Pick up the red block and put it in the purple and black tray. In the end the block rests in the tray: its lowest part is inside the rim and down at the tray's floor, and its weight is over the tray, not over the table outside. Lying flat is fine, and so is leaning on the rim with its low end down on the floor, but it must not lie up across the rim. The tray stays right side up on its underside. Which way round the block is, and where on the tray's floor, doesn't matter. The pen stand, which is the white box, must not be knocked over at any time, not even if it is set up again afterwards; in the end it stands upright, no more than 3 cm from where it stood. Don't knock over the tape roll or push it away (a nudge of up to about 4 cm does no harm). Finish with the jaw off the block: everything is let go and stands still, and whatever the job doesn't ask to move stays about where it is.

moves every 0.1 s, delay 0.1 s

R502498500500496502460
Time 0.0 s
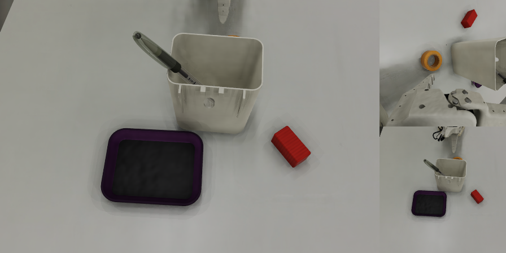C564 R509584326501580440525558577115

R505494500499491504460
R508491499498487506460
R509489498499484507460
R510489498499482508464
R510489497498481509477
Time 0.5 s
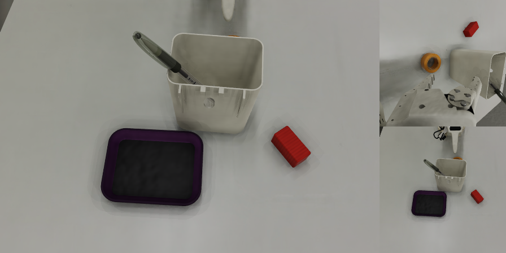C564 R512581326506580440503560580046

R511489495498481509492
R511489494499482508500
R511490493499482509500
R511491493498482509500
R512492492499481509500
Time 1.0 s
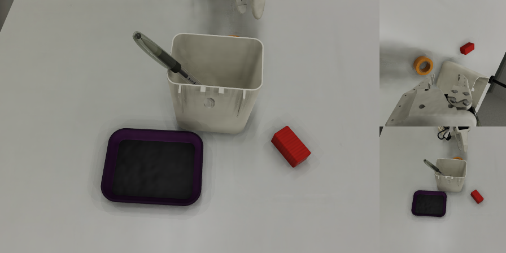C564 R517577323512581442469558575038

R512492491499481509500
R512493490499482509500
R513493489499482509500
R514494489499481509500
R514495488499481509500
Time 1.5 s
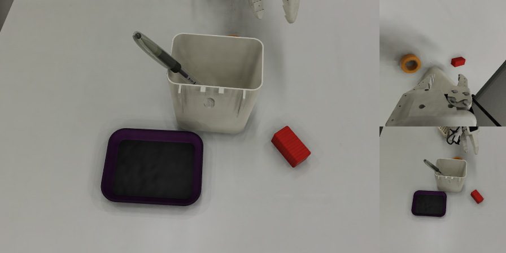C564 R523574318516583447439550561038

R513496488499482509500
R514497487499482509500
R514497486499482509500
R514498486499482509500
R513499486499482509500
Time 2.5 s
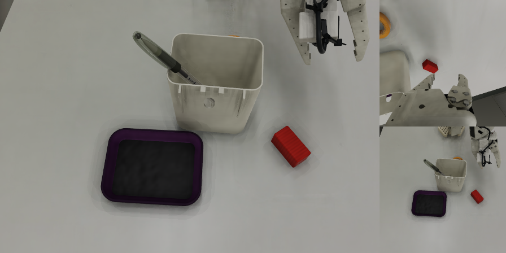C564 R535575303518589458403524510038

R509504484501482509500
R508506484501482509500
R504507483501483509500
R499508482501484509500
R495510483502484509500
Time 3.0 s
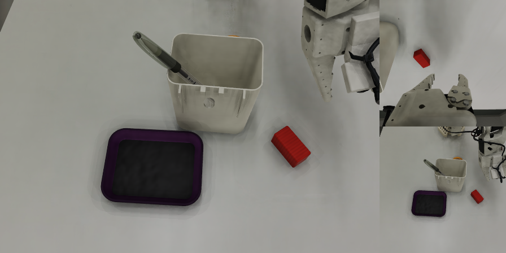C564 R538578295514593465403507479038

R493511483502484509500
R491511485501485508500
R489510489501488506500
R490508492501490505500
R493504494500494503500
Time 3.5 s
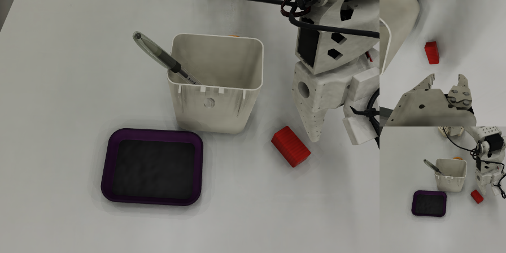C564 R534584288509595471410495456038

R494503497500496502500
R493503498500496502500
R492503498501496502500
R492503497500496502500
R493503497500496502500
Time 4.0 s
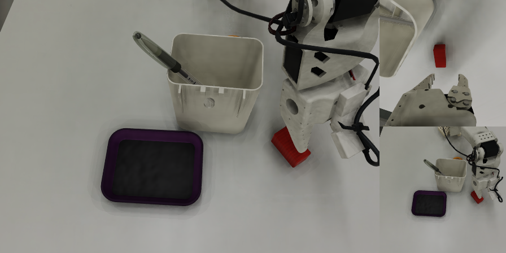C564 R531586287508596473414493450038

R493503498500496502500
R495501498500497501500
R497499498
R498499499
R498499499
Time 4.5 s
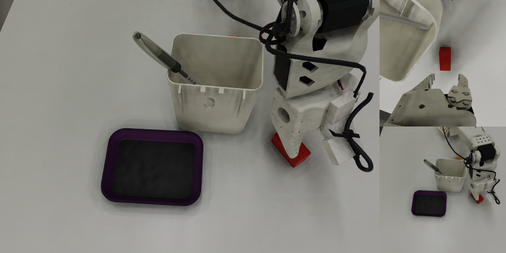C564 R529587287507596474415492448038

R498499499
R499498499
hold
hold
hold
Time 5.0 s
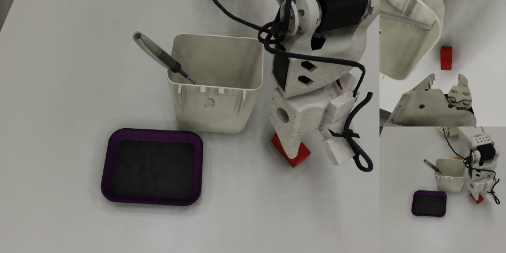C564 R529587287507596473416491447038

hold
R501506501501499500500
R502511501
R503512501502499500500
R504508501
R504508501501499500500
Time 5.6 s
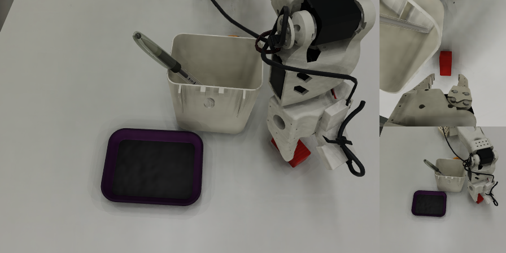C564 R529591287506597476416492447038

R504507500
R504508501501499500500
R504508501
R504505500
R504503501
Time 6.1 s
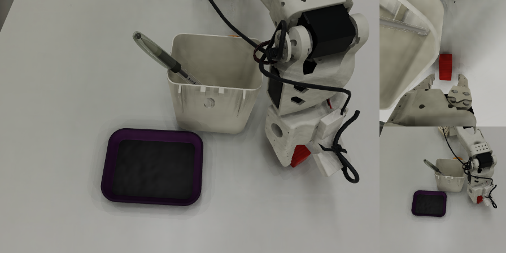C564 R529594287506597477416492447038

R504502501
R504501501
R504501501
R504500500
R503500500
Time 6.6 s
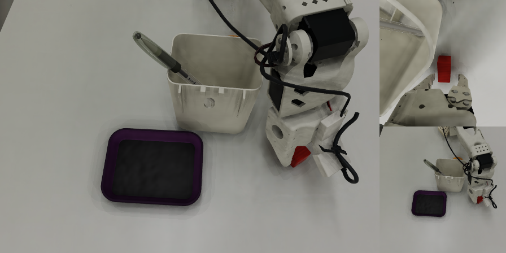C564 R530595287506597477416492446038

hold
hold
hold
R500500500501500500462
R500500500501500500462
R500499500500500500474
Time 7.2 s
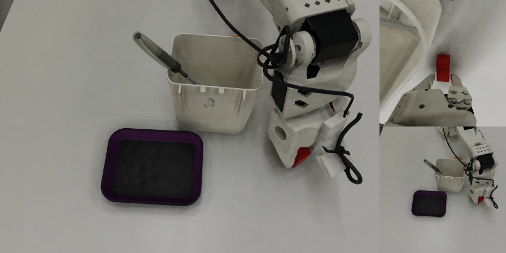C564 R530595287506597477417492445020

R500500501500500500481
R500499500500500500481
R499501501501500500481
R501492496497500499490
R502486494494500498490
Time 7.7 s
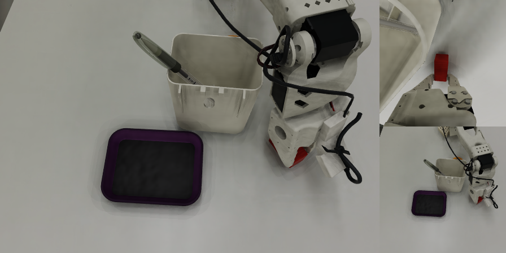C564 R530594287506597476417492445020

R499478486489503497490
R495474481485506495490
R491474477483509494490
R487478478484511494490
R482483478485513494490
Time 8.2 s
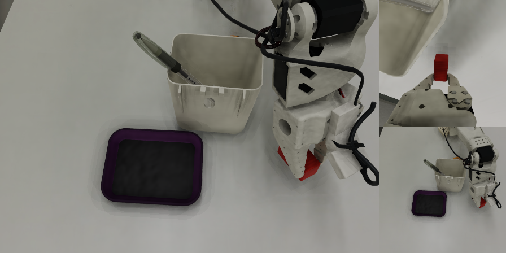C564 R529585278510589455412487455020

R478484478486514494490
R470490482490516494490
R466493485492517494490
R462497490495518495490
R460500495498518496490
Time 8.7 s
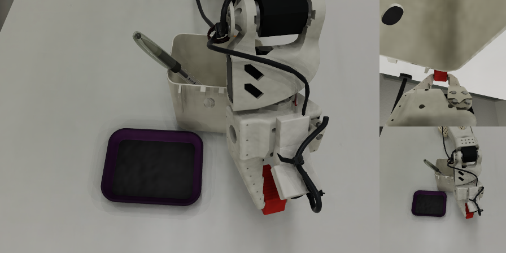C564 R515580270504579438402491483020

R471501498500513497490
R475502502502511498490
R476503505503510498490
R475503505503510498490
R480504505504508498490
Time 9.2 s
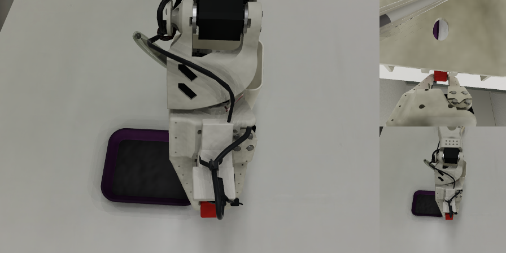C564 R503581270496580440400495501020

R487502504503506499490
R490500503501505499490
R490503505503504499490
R489503505504504499490
R490502505503504499490
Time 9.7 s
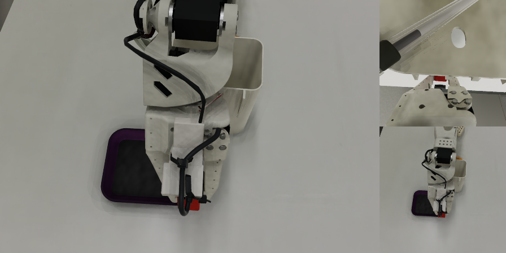C564 R499582273493583445400496506020

R490501504502504499490
R490503505503504499490
R491502504502504499490
R494500502501503499490
R496500501
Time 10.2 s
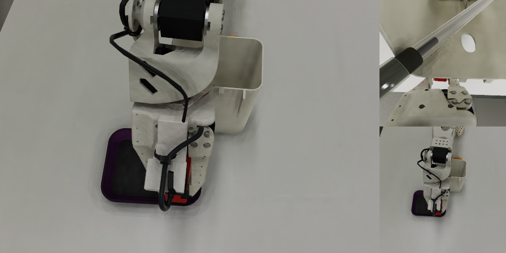C564 R497583274492585448401497510020

R496499501
R496499501
R496499500
R498500501
hold
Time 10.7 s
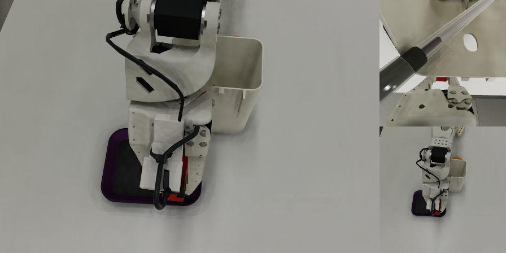C564 R496583274492585448401497511020

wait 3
R500507502502500500490
R499512503504500499490
R500512503504500499490
R500510502503500500490
R501508502503500500490
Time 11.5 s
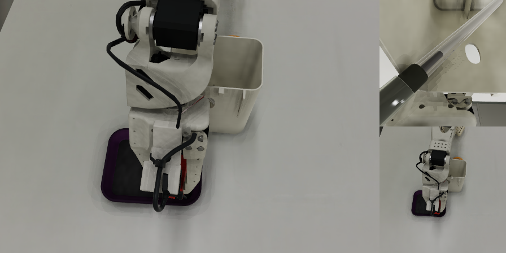C564 R496587275492588453401498512020

R501507502
R500506502502500500490
R500506502502500500490
R500506501502500500490
R500505500
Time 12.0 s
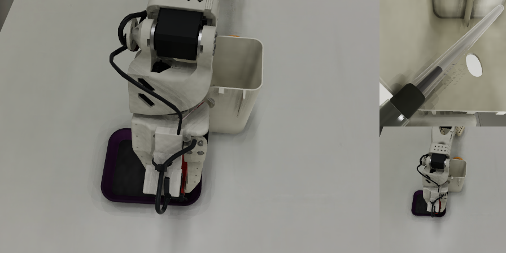C564 R496591277493590457401498511020

R500503500
hold
hold
hold
R500500500500500500514
R499499500500500500510
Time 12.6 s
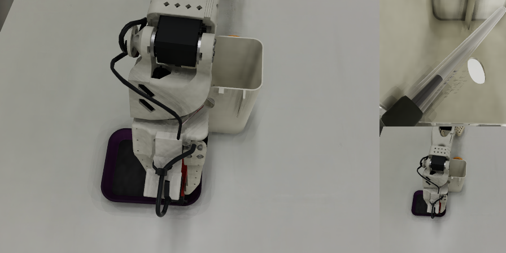C564 R496591276493590457401498511020

R499496499499500500508
R499491497497500501500
R499481496494500501500
R500473495492500501500
R500462499491500502500
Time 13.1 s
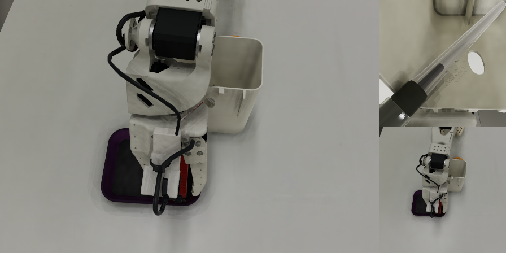C564 R496585275492587451401498512029

R502459506493500501500
R503462512494500501500
R503469517496500501500
R503484512
R501494503
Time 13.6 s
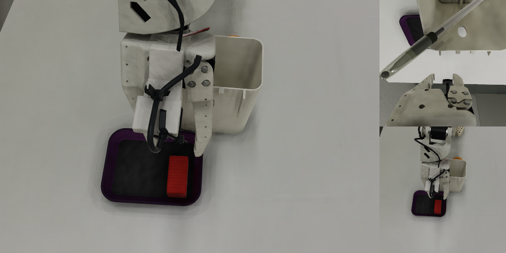C564 R496569281491583444401497512029

hold
hold
hold
hold
hold
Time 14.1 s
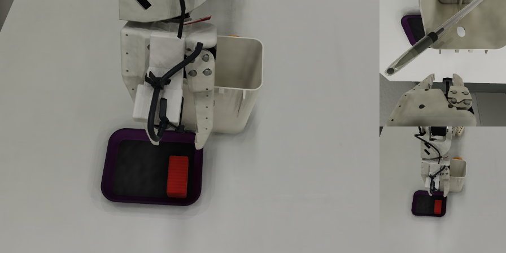C564 R497569281491583445401497512029

hold
hold
hold
hold
hold
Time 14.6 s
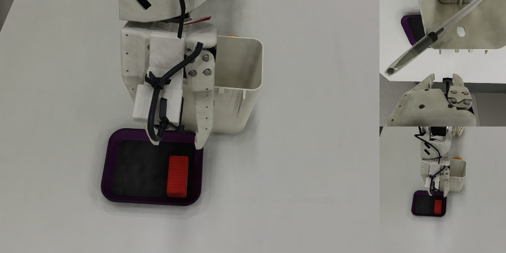C564 R497569281491583445401497512029

hold
hold
hold
hold
hold
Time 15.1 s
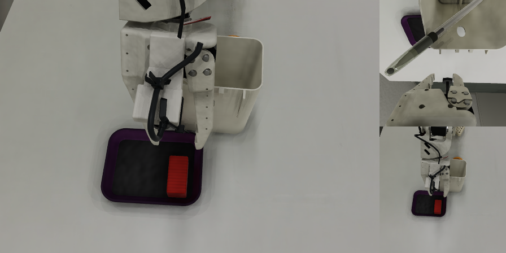C564 R497569281491583445401497512029

done
